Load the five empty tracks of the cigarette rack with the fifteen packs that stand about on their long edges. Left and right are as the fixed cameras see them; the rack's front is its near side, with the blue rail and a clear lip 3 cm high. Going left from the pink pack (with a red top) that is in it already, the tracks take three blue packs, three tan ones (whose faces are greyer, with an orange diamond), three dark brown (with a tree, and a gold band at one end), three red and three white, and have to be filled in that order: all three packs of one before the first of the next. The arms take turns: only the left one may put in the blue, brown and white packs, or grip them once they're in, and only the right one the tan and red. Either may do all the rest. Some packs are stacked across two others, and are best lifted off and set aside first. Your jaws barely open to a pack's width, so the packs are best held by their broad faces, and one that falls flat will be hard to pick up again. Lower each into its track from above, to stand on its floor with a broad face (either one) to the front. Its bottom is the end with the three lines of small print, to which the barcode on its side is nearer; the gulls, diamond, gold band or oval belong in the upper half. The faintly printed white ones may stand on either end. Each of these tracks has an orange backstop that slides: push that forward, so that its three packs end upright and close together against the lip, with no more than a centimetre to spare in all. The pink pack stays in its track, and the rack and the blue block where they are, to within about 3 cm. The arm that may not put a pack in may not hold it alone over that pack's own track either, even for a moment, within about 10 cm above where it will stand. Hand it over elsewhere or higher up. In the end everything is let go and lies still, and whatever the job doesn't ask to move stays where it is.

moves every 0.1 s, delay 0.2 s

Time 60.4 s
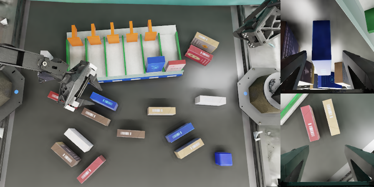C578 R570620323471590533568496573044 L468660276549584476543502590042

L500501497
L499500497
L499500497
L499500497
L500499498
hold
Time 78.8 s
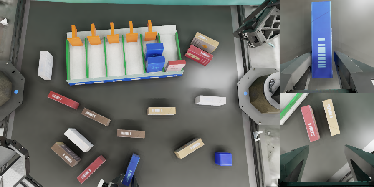C578 R570620323471590533568496573044 L493663218522575562593503464019

L498501499
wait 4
L500501501500500500521
L500500501500500500521
L500501501500500500515
hold
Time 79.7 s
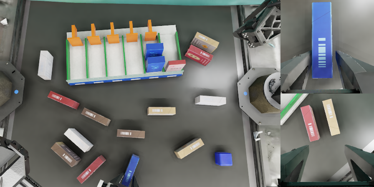C578 R570620323471590533568496573044 L492663218522575562593503464031

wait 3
L500493499
L499487497
L499476495
L499466492
L501464494491501504500
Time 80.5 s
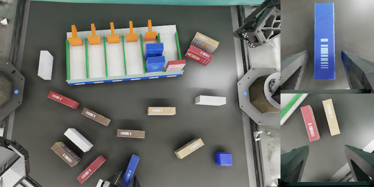C578 R570620323471590533568496573044 L492663219521575563593504464039

L503465498484500509500
L508470507475500515500
L512475516469499519500
L514478519464498518500
L513481519463498517500
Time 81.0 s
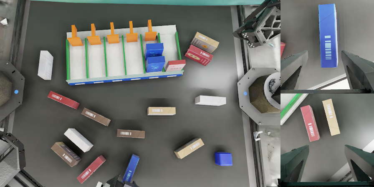C578 R570620323471590533568496573044 L491653218509587548591512461039

L510485516462498515500
L508489514461497513500
L508492513461495510500
L508494513462494508500
L507497509469493505500
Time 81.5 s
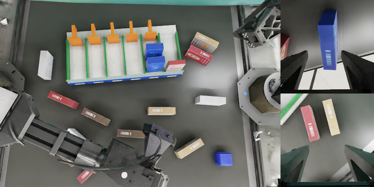C578 R570620323471590533568496573044 L495649226483598495589513457039

L506501506475493503500
L503503500485495501500
L501503496492498500500
L501500495496499499500
L501497496497500499500
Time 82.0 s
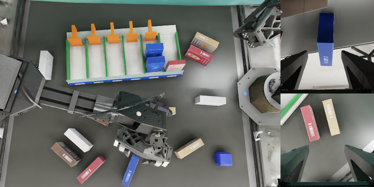C578 R570620323471590533568496573044 L497652230478589459592506462039

L501496497
L500496497
L500496497
L501496497
L501497498
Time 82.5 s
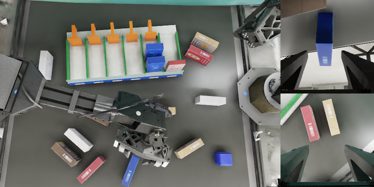C578 R570620323471590533568496573044 L497653230478588458593505462039

L500497498
L501497499
L501498500
L501498500
L501498500
L501498500
L501498500
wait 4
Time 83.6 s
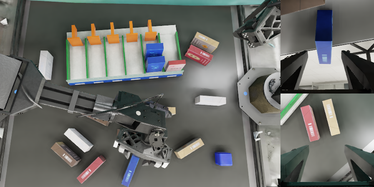C578 R570620323471590533568496573044 L497652229478587456592504462039

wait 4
L499506499
L497512497
L496523496
L495530495
L495530495
L495529496
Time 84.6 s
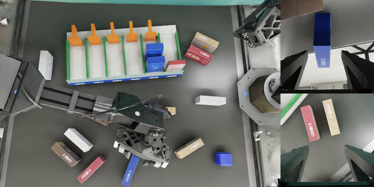C578 R570620323471590533568496573044 L497655228480588456593502463039

L495522498
L495517499
L495514499
L494514499
L495512499
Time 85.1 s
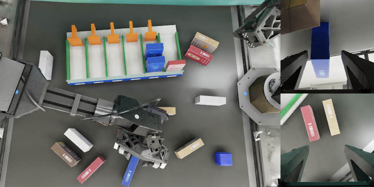C578 R570620323471590533568496573044 L497660227481588456593501463039

L495512499
L496509500
L497506500
L499503500
hold
hold
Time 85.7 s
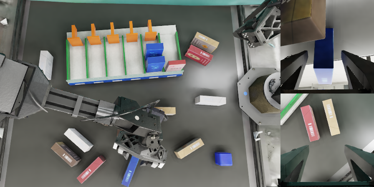C578 R570620323471590533568496573044 L496663227479587456593504462039

hold
hold
L500500500500499500470
L500500500500499499470
L500500500500500500482
L500499500500500500491
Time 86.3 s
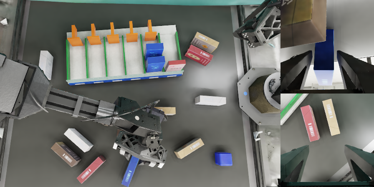C578 R570620323471590533568496573044 L495663227479587456593504462028

L500499500500500500491
L500499500500500499491
L500492500
L500485501
L501473504501500498490
L503463506502499495490
L506455518505499486490
L507452529508499479490
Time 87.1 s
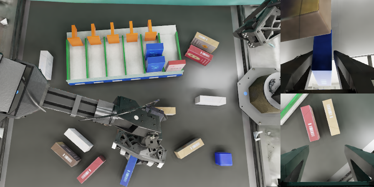C578 R570620323471590533568496573044 L495660228479588457593504462019

L508450545512500470490
L510449557515501465490
L511451565517503462490
L511456568519504461490
L510461568521506462490
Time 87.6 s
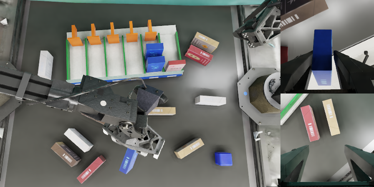C578 R570620323471590533568496573044 L497642243512595472588477458019

L510464568523507463490
L509467570525508465490
L509469570527509466490
L508473573529509468490
L508476573531509469490
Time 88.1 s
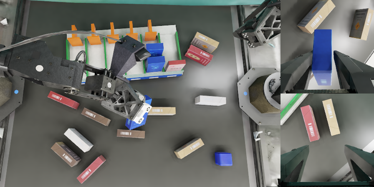C578 R570620323471590533568496573044 L501627272560580497561452437019

L507481575533510472490
L507484573533510475490
L504490551522507484490
L504496548521508487490
L506504552526511487490
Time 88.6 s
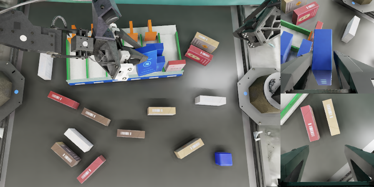C578 R570620323471590533568496573044 L505619301587548514533466412019

L505511556525510487490
L503515554520508489490
L502522534512506493490
L502525520507504496490
L502523509503502498490
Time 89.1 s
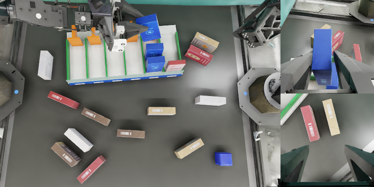C578 R570620323471590533568496573044 L507618326596523514515496401019

L501520504
L500513503
L500508504
L500505505
L500504504
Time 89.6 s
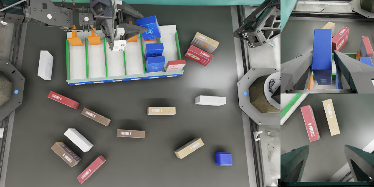C578 R570620323471590533568496573044 L508625328597520511512500401019

L500504504
L500504504
L499502504
L500501502
hold
hold
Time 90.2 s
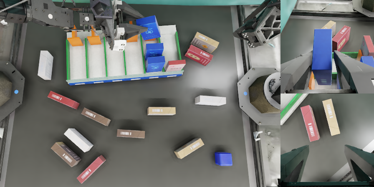C578 R570620323471590533568496573044 L508626329597520512512500401019

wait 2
L501510500501499499490
L502519501502497498490
L503527500
L505529497
L504525498
L503521501
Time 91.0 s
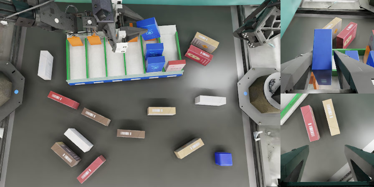C578 R570620323471590533568496573044 L508632331597518516516502401019

L501516502
L501513502
L498510503
L496508502
L495507501
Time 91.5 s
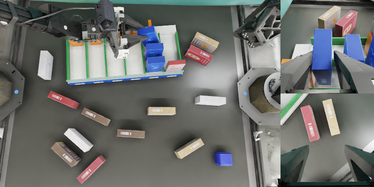C578 R570620323471590533568496573044 L509642330597519515515501401019

L493509499
L496509499499500503490
L498508499499500504490
L503509500498500511490
L507509501498500517490
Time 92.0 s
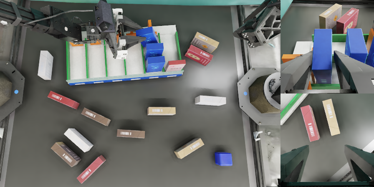C578 R570620323471590533568496573044 L508643331597518515515501401019

L511508500498500521490
L513507500499501523490
L509503500500501515490
L504500500502501507490
L501500499502501502490
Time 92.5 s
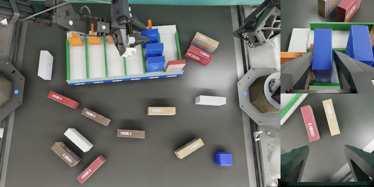C578 R570620323471590533568496573044 L512647332590541513515500401020

hold
hold
L500500500501500501514
L500500500500500501514
L500499499500500501510
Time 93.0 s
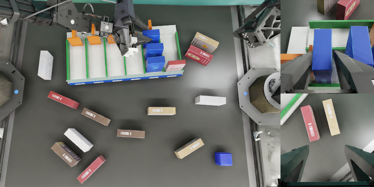C578 R570620323471590533568496573044 L512647331589544513514501401020

L501497499
L501497499
L501497500
L501497500
L499491499
L498486499
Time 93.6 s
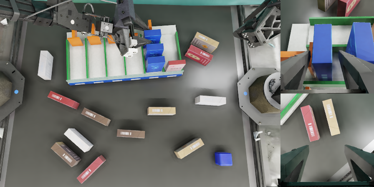C578 R570620323471590533568496573044 L512648332588546513514502401032

L495477499
L492473499
L491476502503498501500
L491483506505496504500
L493491513508492508500
